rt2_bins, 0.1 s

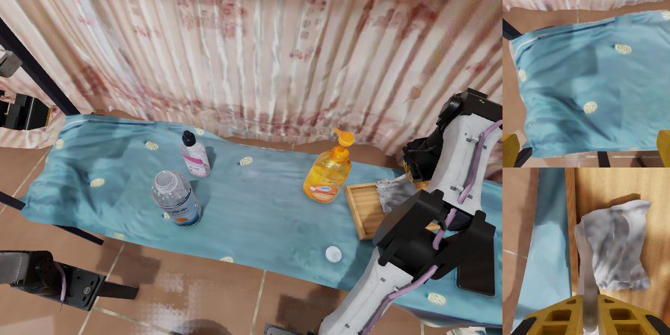R 449 -488 118, 6 -11 -99, -93 -37 -2, 8. L 279 361 302, 47 1 -88, 0 -100 -1, 94. Camera 53 -167 702, 47 12 -87, 24 -97 0

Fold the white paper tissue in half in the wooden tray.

0 120 126 124 127 130 128 255 128 128 128 128 128 128 0
